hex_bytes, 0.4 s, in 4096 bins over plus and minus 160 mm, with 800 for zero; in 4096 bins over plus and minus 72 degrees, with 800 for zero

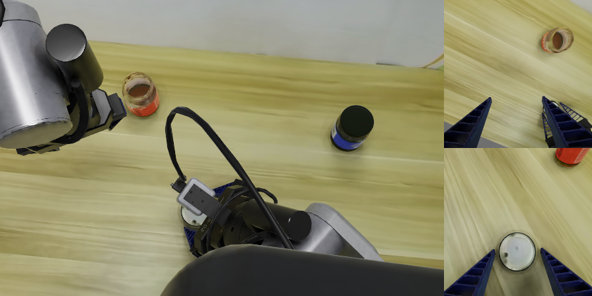R -38 872 163, -54 77 34, 54 0 84, 71. L -199 707 241, -7 98 17, 92 0 39, 77. Camera 884, 0 95 30, 100 0 0

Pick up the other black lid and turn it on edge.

8057FD8088008047FF9848008008008008008003FF
